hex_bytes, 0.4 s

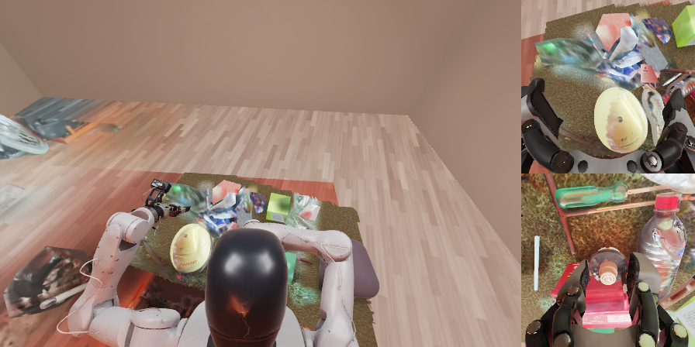R -54 1031 394, -18 98 -2, -18 -1 98, 44. L -346 758 521, 26 57 78, 95 2 -32, 121. Camera 1146, 2 73 68, 100 -2 0

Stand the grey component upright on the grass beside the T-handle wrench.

7A978FA4B8028007FCFFF800800800800800800000
